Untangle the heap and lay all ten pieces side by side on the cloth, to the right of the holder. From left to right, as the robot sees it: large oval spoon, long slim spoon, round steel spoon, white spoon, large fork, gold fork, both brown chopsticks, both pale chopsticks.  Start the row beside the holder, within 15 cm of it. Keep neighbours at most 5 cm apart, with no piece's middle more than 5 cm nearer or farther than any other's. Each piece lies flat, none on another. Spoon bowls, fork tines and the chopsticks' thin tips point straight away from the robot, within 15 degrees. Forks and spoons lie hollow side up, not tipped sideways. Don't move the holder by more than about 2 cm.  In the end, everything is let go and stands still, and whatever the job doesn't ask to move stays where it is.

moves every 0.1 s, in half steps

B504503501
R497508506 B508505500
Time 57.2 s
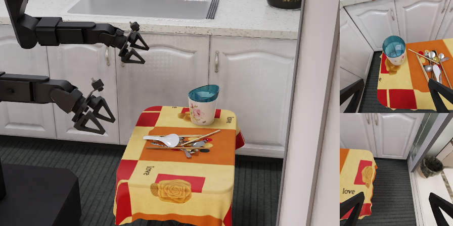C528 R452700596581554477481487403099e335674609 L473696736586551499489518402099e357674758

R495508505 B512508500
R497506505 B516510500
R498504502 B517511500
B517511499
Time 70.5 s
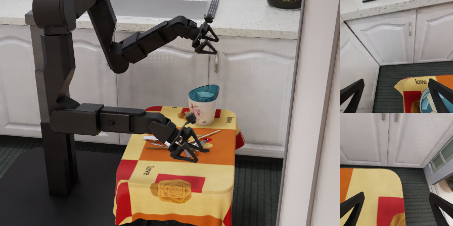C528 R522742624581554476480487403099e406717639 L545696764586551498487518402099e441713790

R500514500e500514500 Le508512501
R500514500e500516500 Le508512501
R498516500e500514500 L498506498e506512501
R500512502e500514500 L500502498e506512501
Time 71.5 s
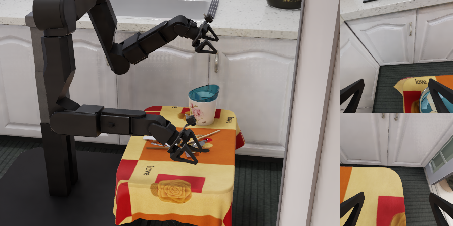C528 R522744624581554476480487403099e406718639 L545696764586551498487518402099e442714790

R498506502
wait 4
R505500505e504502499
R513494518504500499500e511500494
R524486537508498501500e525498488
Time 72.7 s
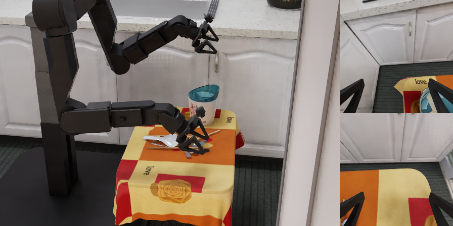C528 R528743641577562486482500402099e415717637 L545696764586551498487518402099e442714790

R523464600512484512500e568472455
R512472605513484516500e573468459
R492486610512482525500e575464460
R471500601509482531500e573460461
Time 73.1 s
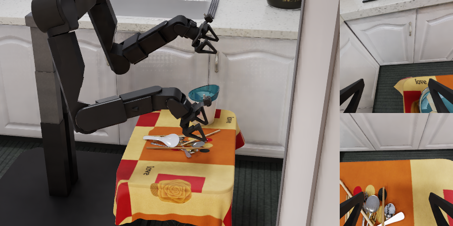C528 R529742664566575500488511401099e428712632 L545696764586551498487518402099e442714790

R451512588505484534500e569456461
R434522571502484538500e565454464
R419530553496484543500e560454467
R411530529492488544500e554456470
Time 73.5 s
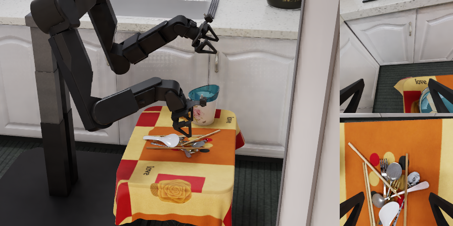C528 R514749682536593509492513401099e443703627 L545696764586551498487518402099e442714790

R409530512490492542500e548456472
R410528495488494538500e541460474
R419524484487496534500e533464475
R430518478490498528500e525470478
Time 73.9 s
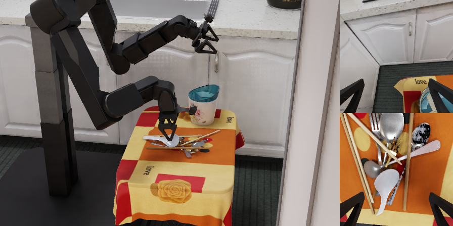C528 R496755683508600504491505401099e451696624 L545696764586551498487518402099e442714790

R448510475491498520500e517476481
R468504478494498511500e509484482
R486498486497498505500e504490487
R494496487
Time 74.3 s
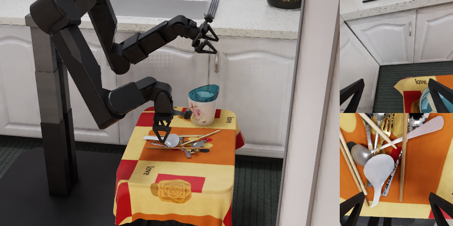C528 R491757682500600501491501400099e453694623 L545696764586551498487518402099e442714790

R498496488
R500496488
R500496488
R500496486
R498498488
R497500494
